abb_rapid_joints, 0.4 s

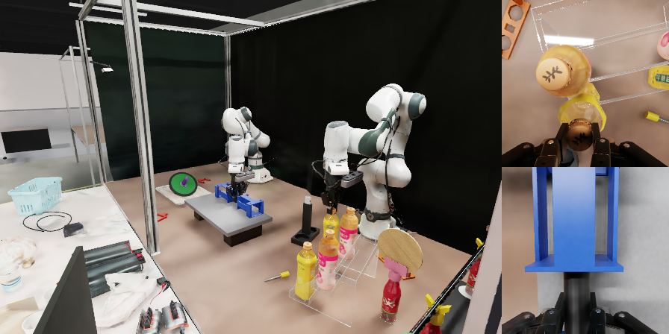R joints 13 44 42 -86 -32 120 -30, 495 -17 137, 1 2 -100, 100 1 1, 27. L joints -2 -22 5 -142 3 119 -94, 412 562 269, -2 0 -100, 99 11 -2, 30. Camera 1284 1222 755, -56 -78 -28, -82 58 0
T_ROB_R: MoveAbsJ [13.0,44.2,42.2,-86.4,-32.0,119.5,-29.6], vmax, fine, tool0;
T_ROB_R: g_MoveTo 27.2;
T_ROB_L: MoveAbsJ [-1.9,-22.2,5.1,-142.3,3.2,119.0,-93.9], vmax, fine, tool0;
T_ROB_L: g_MoveTo 29.9;

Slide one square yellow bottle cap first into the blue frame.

T_ROB_R: g_MoveTo 0.0;
T_ROB_L: MoveAbsJ [-2.1,-25.9,4.8,-142.5,3.0,116.9,-94.1], vmax, fine, tool0;
T_ROB_L: g_MoveTo 0.1;
